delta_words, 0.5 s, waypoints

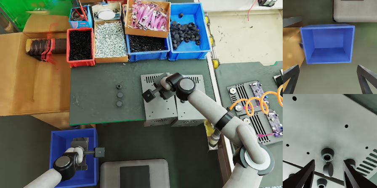R 141 853 302, 0 100 1, -54 -1 84, 41. L -220 970 34, 2 100 -1, 5 -1 -100, 89. Base. Camera 907, 5 94 32, 100 -5 0

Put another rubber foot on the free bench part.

R down 22 near 2 tipnear 1 open 1 L right 0 close 1 B500500500
